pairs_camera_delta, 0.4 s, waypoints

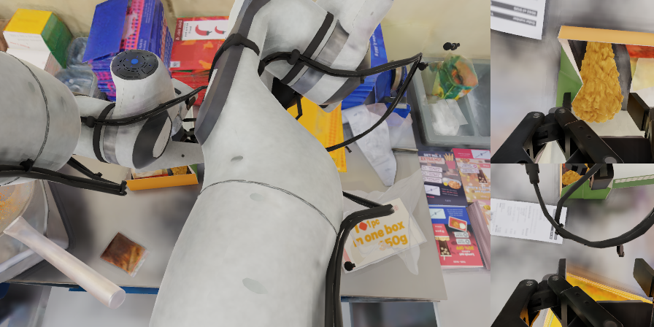R 18 -86 667, -41 42 81, -12 -90 41, 73. L -172 -25 785, -2 36 93, -98 17 -8, 61. Camera 753, 1 -41 -91

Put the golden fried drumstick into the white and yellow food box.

R: position x=+0 y=+0 z=+0 grip=+1 | L: position x=+1 y=-21 z=-46 rotation rx=+0.2 ry=+0.0 rz=-0.1 grip=-1
